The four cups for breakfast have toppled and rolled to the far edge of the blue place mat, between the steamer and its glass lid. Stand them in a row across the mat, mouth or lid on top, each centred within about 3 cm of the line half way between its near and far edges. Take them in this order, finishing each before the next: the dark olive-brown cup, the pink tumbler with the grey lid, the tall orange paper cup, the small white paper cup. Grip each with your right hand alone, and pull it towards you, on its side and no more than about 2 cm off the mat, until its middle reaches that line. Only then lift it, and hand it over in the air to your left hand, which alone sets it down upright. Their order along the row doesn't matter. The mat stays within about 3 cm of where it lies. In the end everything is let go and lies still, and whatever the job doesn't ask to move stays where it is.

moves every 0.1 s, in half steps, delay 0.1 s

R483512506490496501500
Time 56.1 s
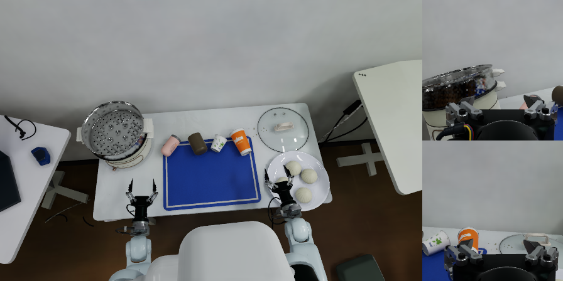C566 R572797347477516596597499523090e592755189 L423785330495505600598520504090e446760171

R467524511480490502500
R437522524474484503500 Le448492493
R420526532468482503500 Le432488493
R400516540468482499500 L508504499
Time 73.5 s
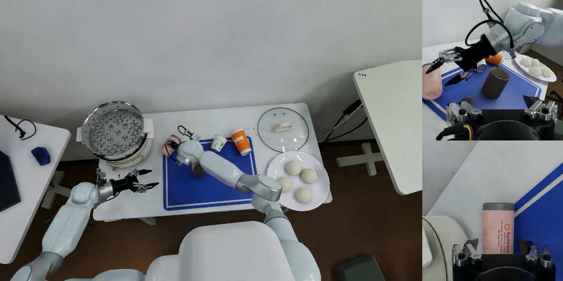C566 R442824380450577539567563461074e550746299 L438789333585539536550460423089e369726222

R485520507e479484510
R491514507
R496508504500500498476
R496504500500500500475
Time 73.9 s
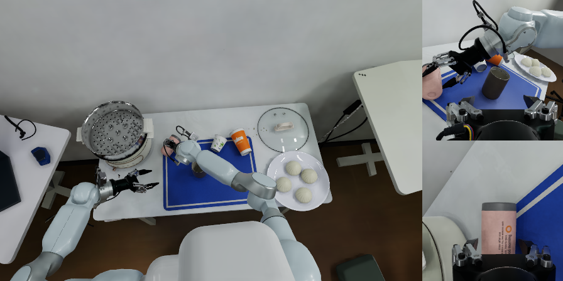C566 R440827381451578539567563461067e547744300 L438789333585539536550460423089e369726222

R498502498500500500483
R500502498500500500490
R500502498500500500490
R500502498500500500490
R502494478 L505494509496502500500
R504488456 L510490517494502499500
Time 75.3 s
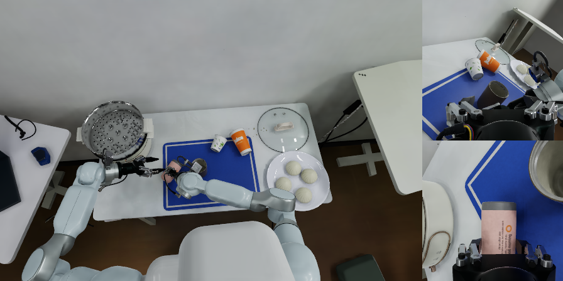C566 R444824342451578539567563460059e567754290 L446781346588540527546449427089e373733236

R503444494517488494490 L498506500e493484507
R500428502533478489490 L498504500e491482507
R510434505544470486490 L496506498
R520448506550466483490 L498504500
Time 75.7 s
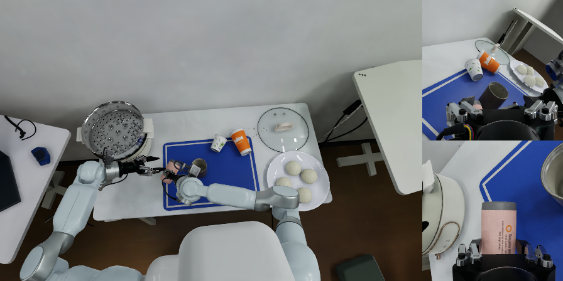C566 R445813341450572548575564483059e572750293 L446781346588540527546449427089e373731237

R529460507552466481490e543472512 L498504498
R528464505552466481490e543474508
R530468503550468481490 Le493484507
R530470503550468481490 Le491482509
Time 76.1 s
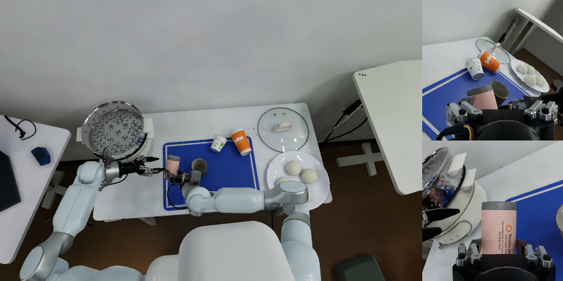C566 R451805343445558561582551526059e580744296 L446782346588540527546449428089e372731237

R530470505548468483490
R530472505544470482490
R525478507536478485490
R520482506527484489490e526484499
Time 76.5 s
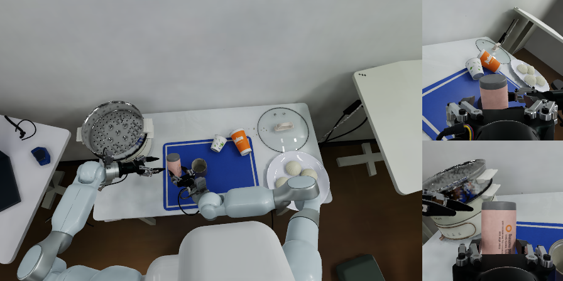C566 R456800344438544565578528555059e587738298 L446782346587540527546449428089e372729237

R510492503513492493490e517496496
R506498503 Le495490508
R500498500 Le497490506
hold
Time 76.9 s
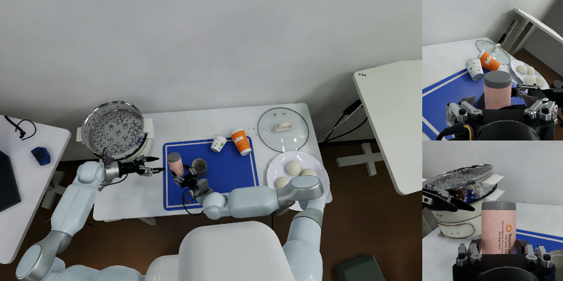C566 R457799345437542565577523560059e589736298 L446782346587540527546449428089e371728238

hold
hold
L514508505
L527516511
L549524515
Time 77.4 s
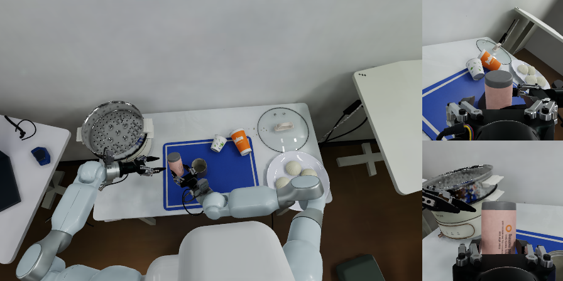C566 R457799345437542565577523560059e589736298 L449783347587540528546449427089e372730239

L557528518
L557526516
L547522513
L533516509
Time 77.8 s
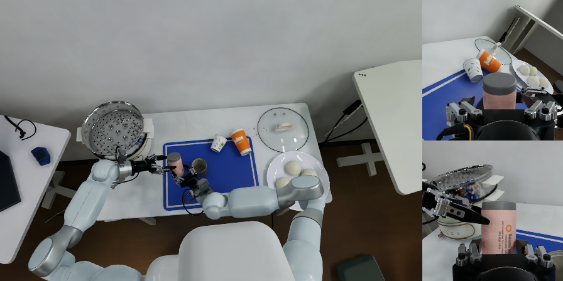C566 R457799345437542565577523560059e589736298 L459788351587540528546449427089e376734243

L523512506e506500519
L512508505500502500460e501494514
L504504500500502500460
L500500502500500500471
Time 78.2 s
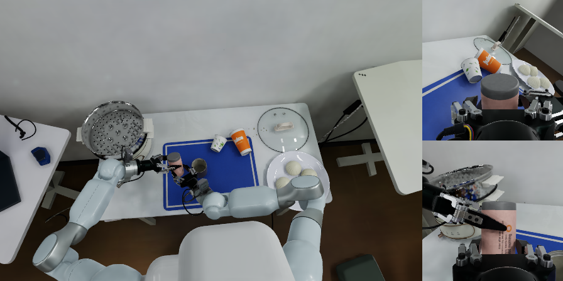C566 R457799345437542565577523560059e589736298 L462789351588540527545449427061e377735245

L500502502500500500490
L500502500500500500490
L500502500500500500490
R500498500502498500532
R500498500502498500532
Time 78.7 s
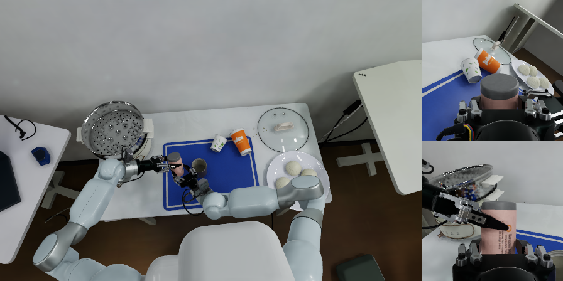C566 R457799345437542565577523560065e589736298 L462790351588540527546449427061e377735245

R502500498500500500524
R504500496500500500508
R520490480
R536480463
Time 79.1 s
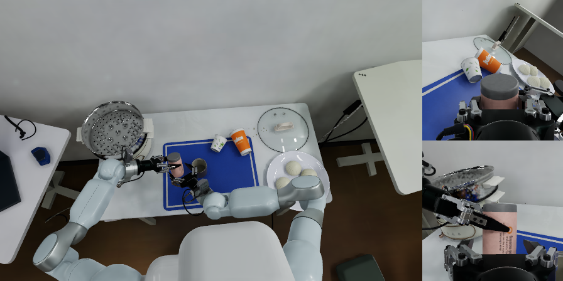C566 R459797343437541565577523560089e591736297 L462790351588540527546449427061e377735245

R542478460 L496502502504498500490e492486499
R542482466 L492508501508496503490e489486493
R559492492497502494500 L484520496517496508490
R575500513493504489500 L480526494525494509490
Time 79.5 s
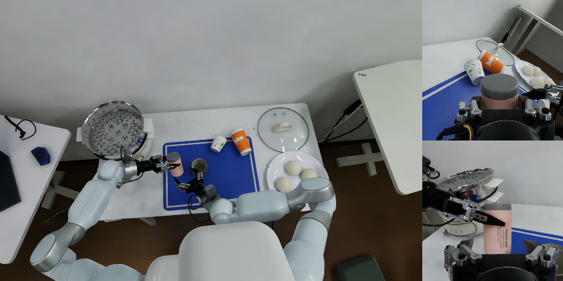C566 R467794337437543565577523560089e600732294 L461791353586539532548456424061e375733243

R598506546491508485500e569462469 L473538491529490511490
R612508561490508483500e574458463 L471540491535488514490
R625510573490510481500 L473542489535490512490
R627512577492510479500 L473542489533490511490
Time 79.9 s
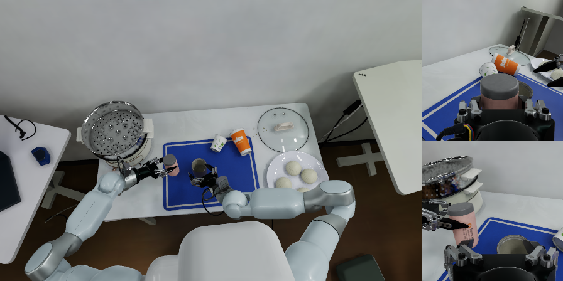C566 R488797345446556562582518555089e612724289 L455797352580536549557481420061e374734236

R625510581492510481500 L477548494527490511490
R627512581490510481500e546462466 L485550492521494508490
R629510581490510479500e539470468 L495548493512496503490
R627510579492512481500 L499548494504498502490e519530494
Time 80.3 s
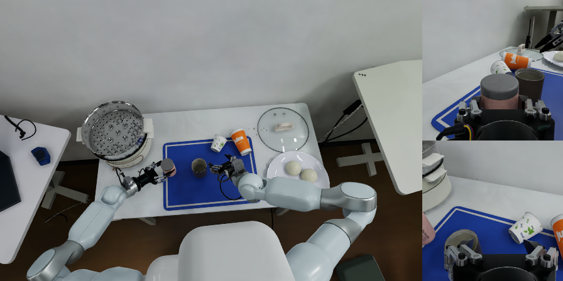C566 R512800359458568559586510550089e620716285 L451806351575531559562498422061e375737232

R625514579492510481500 L498536496
R623518579490510479500 L498524500
R607526577490510479500 L498518500
R587534571490510481500 L502514498
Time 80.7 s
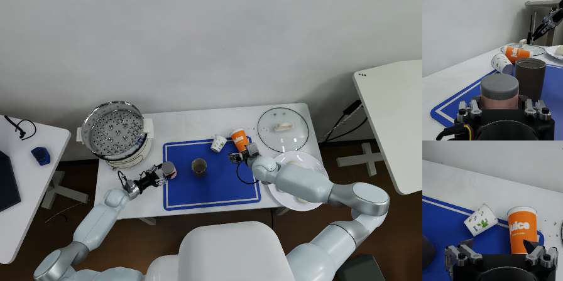C566 R536805373472578556590501544089e623711284 L451811351574531559562499422061e378740232

R549540551491506485500 L502510498
R521540532495504489500 L502510496
R503526512496502496500 L502508496
R500512502 L502506496
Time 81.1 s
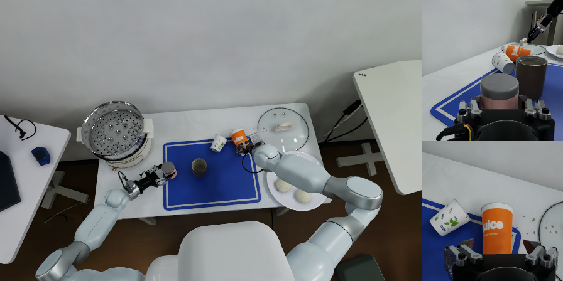C566 R542811380480582553591496540089e620712287 L451812352574531559563499422061e378741232

R502506500 L502506496
R504504498 L502506496
R504504498 L502506496
R502504498 L502504496
R502504498 L502504496
L502504496
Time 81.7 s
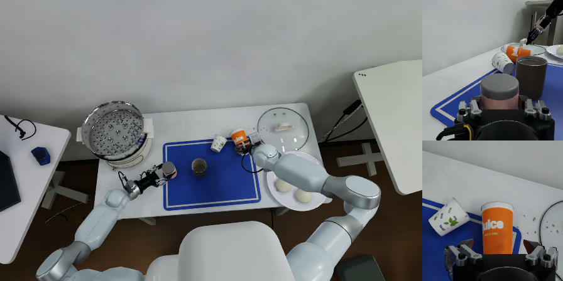C566 R542812380480583553591496540089e619712288 L451812352574531559562500422061e378741232

L500504496
L500504496
L500504496
L500504496
L500504498
L500504498
L500504498
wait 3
L500502498500498500530
L498502498500498500530
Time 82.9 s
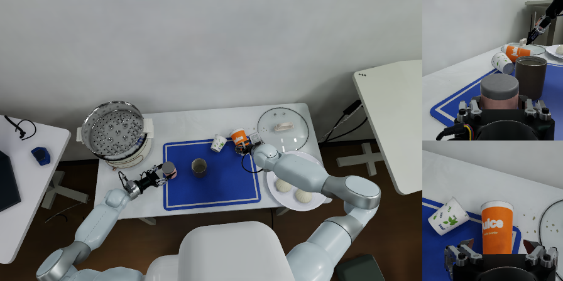C566 R543812380480583553591496540089e619712288 L451814351574532559562499422067e378742232

L496494502502500498523
L493486507502500498506
R500506502e495486512 L473480491
R499514506e490488515 L452472473
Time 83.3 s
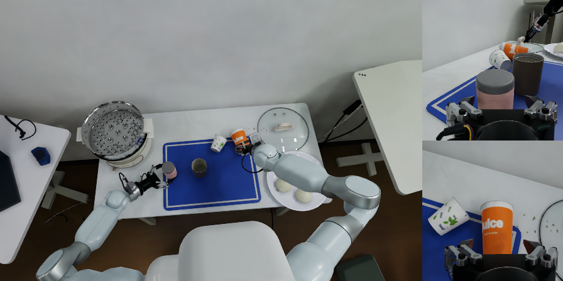C566 R543813380481583553592496540089e619712288 L450813349575532558562498421089e377740231

R497520512 L449472469
R495526514 L460470474
R495534512 L488450495504498504500
R495536510 L507434515503498508500
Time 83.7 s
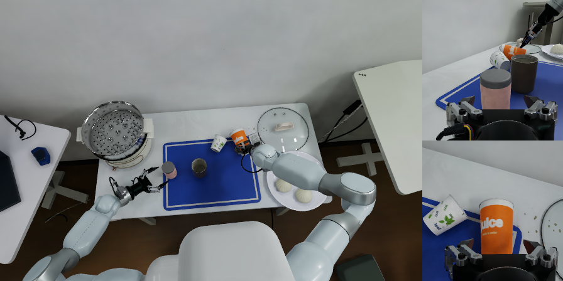C566 R543818382481583553591496540089e616713291 L442808343573534559563499422089e373733227

R495536512 L542418526499502506500
R495536512 L557416536498504504500
R495536512 L590422525487508491500e510516523
R493534511 L611434513474508479500
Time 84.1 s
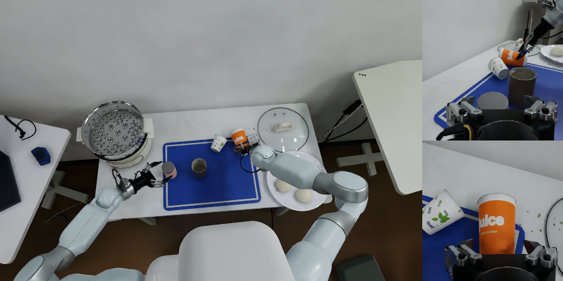C566 R542826385481583553591496540089e613716293 L453796347575539553560494420089e372731229

R493528509 L622448502469508471500
R493524507 L615458499467510471500
R495516506 L587474497474508477500
R498510504 L560480500482504482500
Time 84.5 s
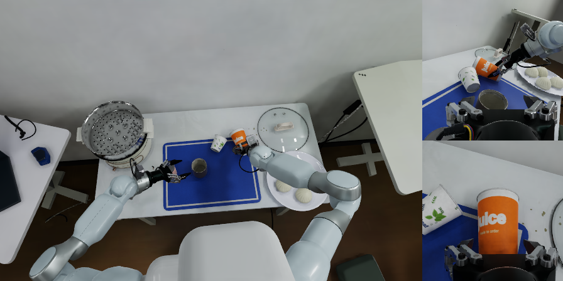C566 R542831386481583553591496540089e610718294 L477789346585535539551464422089e377738236

R498504504500500500466 L528490503491500491500
R498500502500500500466 L507492507
R498500500500500500475 L497494508
R498500500500500500489 L497494506
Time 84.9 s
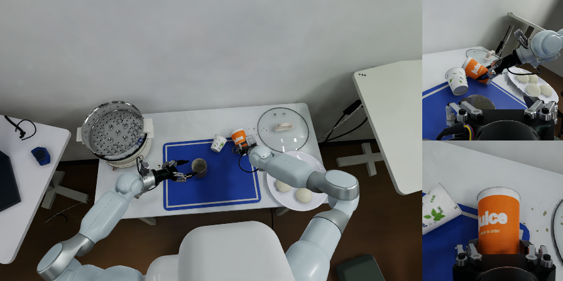C566 R541831386481583553591496540067e609719295 L481789345587534537548458423089e379741238

R498498500500500500489 L497494506
R500498500500500500489 L497494506
R500492478 L509494507498500498500
R503486454 L521496510494502497500
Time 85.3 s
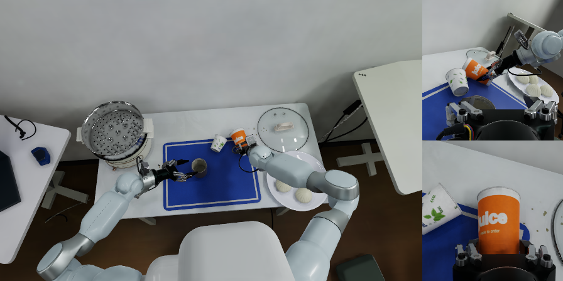C566 R541831385481583553591495540067e611718293 L481788346587533537549458424089e380742239

R504490418 L539498512490504495500
R511498393 L547498513490504495500e529528527
R510504376 L559496514489504493500e537530534
R512504377 L566494519487504491500
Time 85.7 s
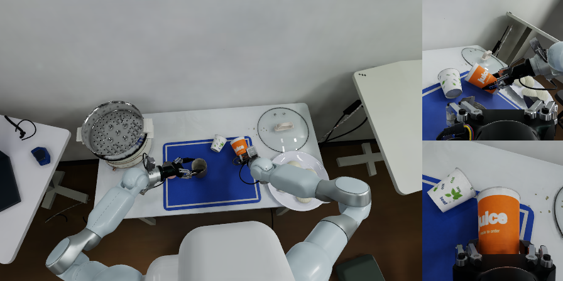C566 R542829366481583553591495540067e618717287 L490788348589532532545450426089e385746245

R510502400e540504446 L568496521485504492500
R507500424e531506455 L566498519485506492500
R506480460 L557496518489504493500
R502462482502500502490 L549500515490504495500
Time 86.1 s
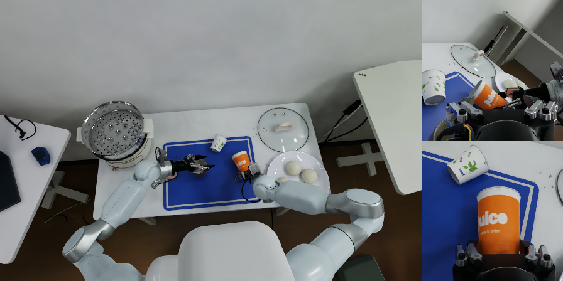C566 R543829350481583552591495541067e625716278 L504787352592530526539441430089e392750253

R498436502519500510490 L537502510492502497500e512490537
R495422508530500517490 L527500509492502495500e503484534
R488438501536504520490 L512504503
R478452502544508522490 L504504500
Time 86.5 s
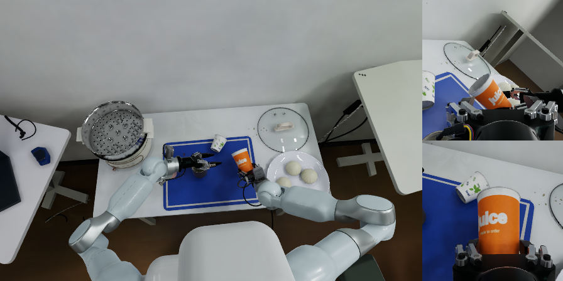C566 R541813354474567569592497538067e628715273 L509787354593529523537436432089e395749259

R456470494542502524490
R442476492540494526490 Le489482513
R438476498540490526490e477562492 Le486478515
R438480498538490524490e471570491 L498506500
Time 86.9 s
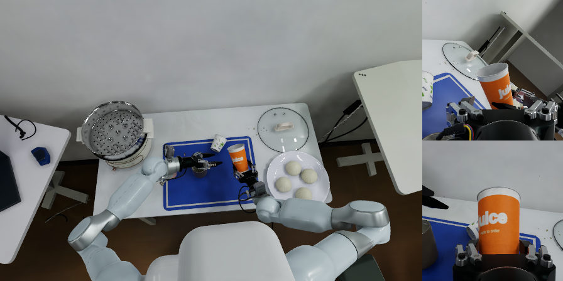C566 R530804356462535585591502540067e626722271 L509787354593529523536436432089e394748260

R448488497528492519490
R458494498519492514490
R478494502511496507490 Le489482509
R492498503e497512494 Le489484509
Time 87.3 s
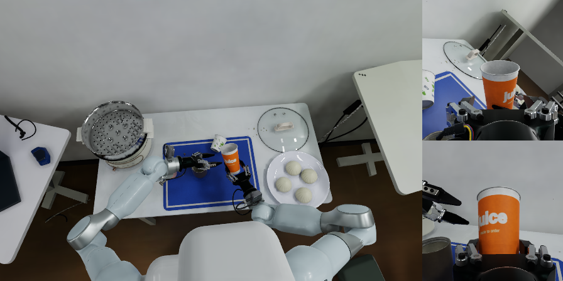C566 R521802356454517587589504546067e622731270 L510787354593528523536436432089e393746261

L496502500
hold
hold
hold
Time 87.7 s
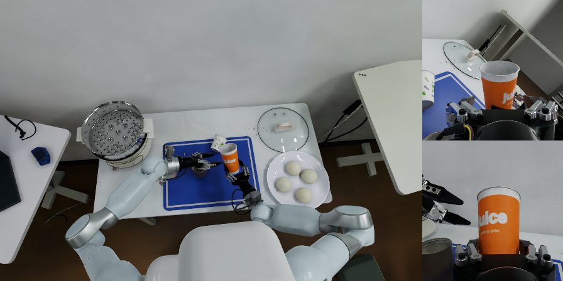C566 R521802356455516588589504545067e622732270 L509787354593529523537436432089e393745261

hold
hold
hold
hold
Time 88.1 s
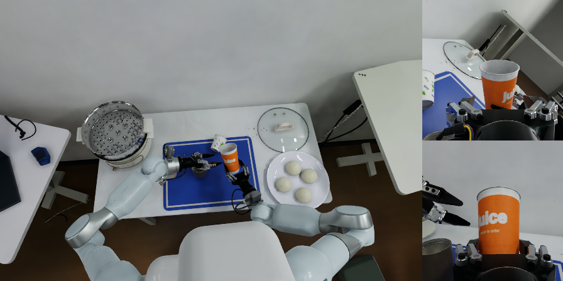C566 R521802357454516588589504545067e622732270 L509787354593529523537436432089e393745262

hold
L516502506
L529504509502500500500
L551510513
L559518516
Re504508482 L557518514
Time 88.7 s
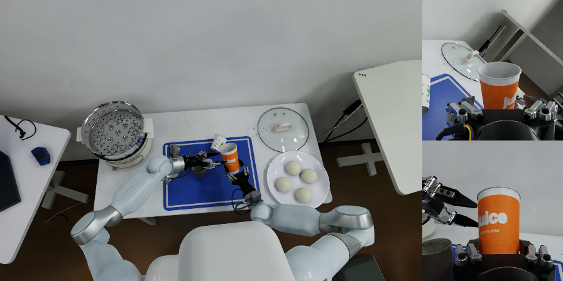C566 R521802357454516588589504545067e622732269 L518789356593529523537437432089e398747265

Re504510478 L549518513
R506502499 L535514510
L525510507e514496518
L512506505502500500470e503492512
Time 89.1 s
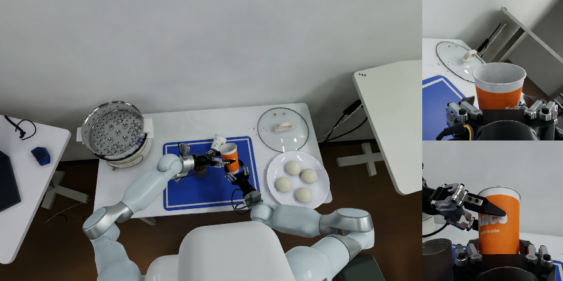C566 R521802356454516588589504546067e622733268 L526791358593528523537437432089e404749269

L504504500502500500470
L502502498500500500479
L502502500500500500487
L500504500500500500487
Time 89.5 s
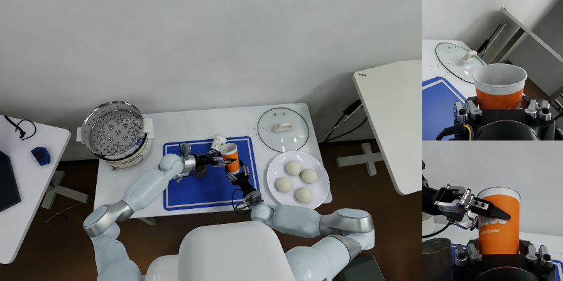C566 R521802356455516588589504545067e622733267 L526791359593528524536437431073e404749270

L500504500498500500487
R498500500500500502524
R498498500500500502524
R500500498500500500519
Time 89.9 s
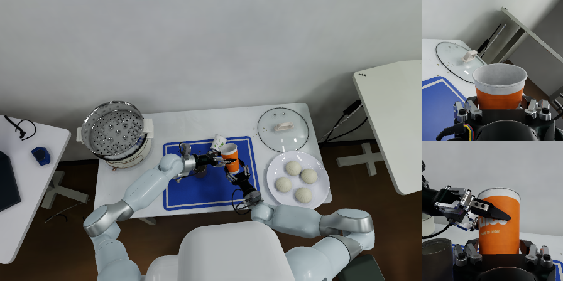C566 R521801357454516588589505546085e623734266 L526792359593528524537437432073e404749270

R503500494498500500506e506508480
R513498473e515500465
R525494452
R534494439496500498500 L512502501504500502490e501490512
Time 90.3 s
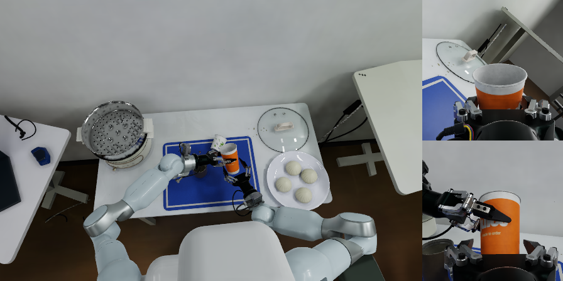C566 R523800352454516587589505546089e625732263 L526792359593528524537437432073e405748271

R537488435492498497500 L524506502508500505490e508492517
R540476438477494492500 L556512506517502512490
R542464442463490486500e563384452 L582520508526504517490
R542442458461490486500e559370450 L594522505538502518490
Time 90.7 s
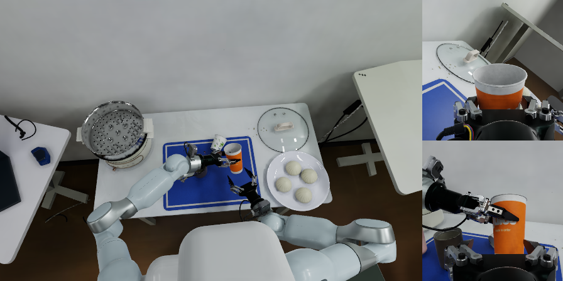C566 R528797338451533581587508549089e633719256 L537795360591533526541448425073e409749274

R545438468461492484500 L588530507546498521490
R536444500467500489500 L565532494548494519490
R529450529473510493500 L544530486549490515490e529534475
R514462564478522500500 L522544484537492512490e523534472
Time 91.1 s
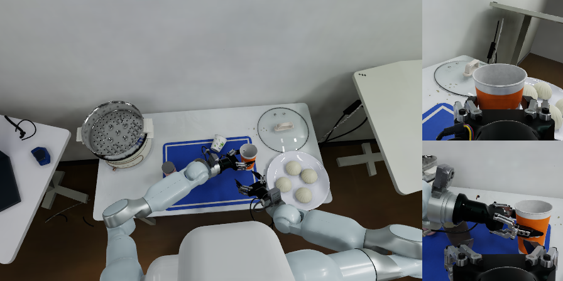C566 R536790334455559567587515546089e639703251 L549800362583533544551486415073e418753275

R505468591481532504500 L516550483525496509490
R489480607485538507500 L502548496513498507490
R484486617489540507500 L498544496506498503490
R475494610491538509500 L498528500
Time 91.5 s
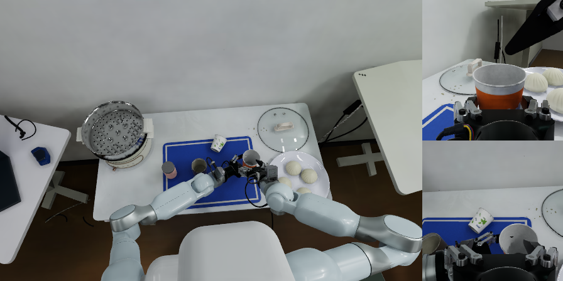C566 R539788353473568568596521517089e634712260 L551808360581529550553499415073e422757272

R476496604493536509500e435590572 L498526498
R476500582497528510500e440576554 L500514502
R478506560497522508500 L500514500
R487508529496512504500 L498514498
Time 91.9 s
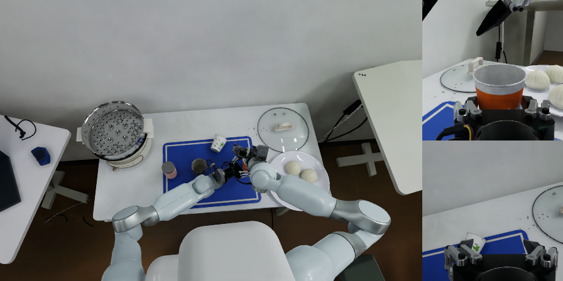C566 R536788370486570570597525495089e625724272 L552810360581529550553499415073e423758272

R489498513 L496514498
R500498504 L494512495
L494512495
L494512495
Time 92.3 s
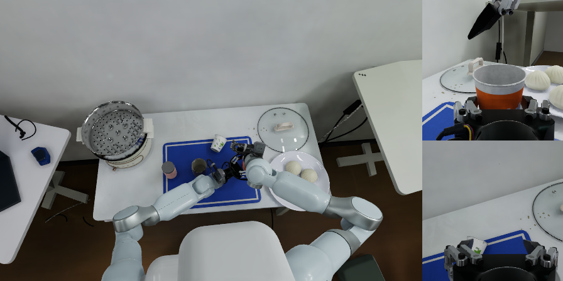C566 R535788372486570570596526493089e622727274 L552811360581528551553499415073e423758272

L494512495
L496512496
L496512496
L496512498
L496512498
L496512498
L496512498
L496512498
L494512495498500502518
L494510495498500502518
L494504497500500502513
L500484502
